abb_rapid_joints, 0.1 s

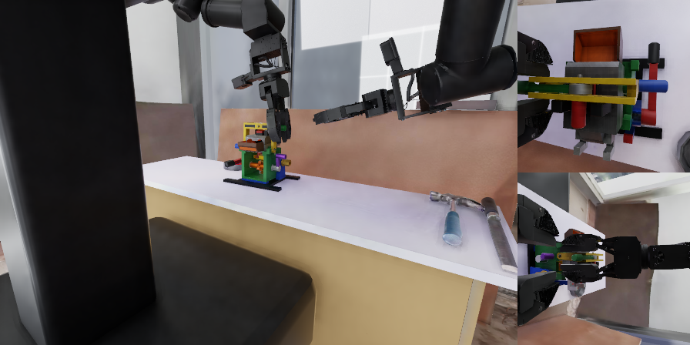R joints -37 -51 91 -53 -59 -54 66, 305 -188 195, -7 96 -27, 100 7 -3, 35. L joints -69 8 -101 -91 -107 -66 -10, 294 -80 137, -1 -19 -98, 100 9 -3, 28. Camera -368 -459 231, 80 55 -25, 57 -82 0
T_ROB_R: MoveAbsJ [-36.5,-50.6,90.7,-53.1,-59.5,-54.4,66.5], vmax, fine, tool0;
T_ROB_R: g_MoveTo 34.8;
T_ROB_L: MoveAbsJ [-68.6,7.9,-101.1,-90.6,-106.9,-66.2,-9.8], vmax, fine, tool0;
T_ROB_L: g_MoveTo 27.5;

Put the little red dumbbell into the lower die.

T_ROB_R: g_MoveTo 35.7;
T_ROB_L: MoveAbsJ [-68.6,7.9,-100.9,-90.8,-106.8,-66.1,-9.8], vmax, fine, tool0;
T_ROB_L: g_MoveTo 29.7;
